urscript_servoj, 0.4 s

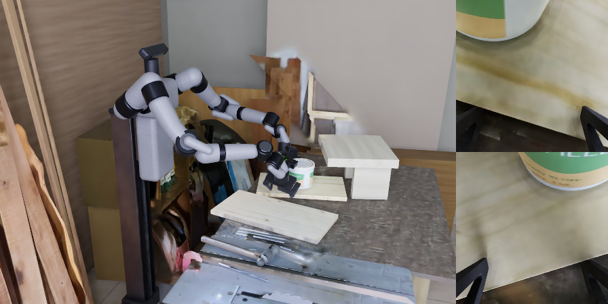R joints -36 8 -36 -71 -16 38 -74, 533 19 19, -9 51 -85, 97 -14 -19, 89. L joints -19 48 -20 -102 6 45 -65, 494 216 20, 12 -51 -85, -84 -50 18, 90. Camera 901 -1661 815, -31 88 -34, 94 34 0
servoj([-0.6330, 0.1420, -0.6227, -1.2382, -0.2867, 0.6630, -1.2868]) # right
rq_move(2) # right
servoj([-0.3383, 0.8363, -0.3413, -1.7729, 0.1016, 0.7842, -1.1336]) # left
rq_move(0) # left

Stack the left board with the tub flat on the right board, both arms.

servoj([-0.6344, 0.1316, -0.6244, -1.3017, -0.2680, 0.6674, -1.3080]) # right
rq_move(0) # right
servoj([-0.3503, 0.8268, -0.3385, -1.8336, 0.1273, 0.7926, -1.1503]) # left
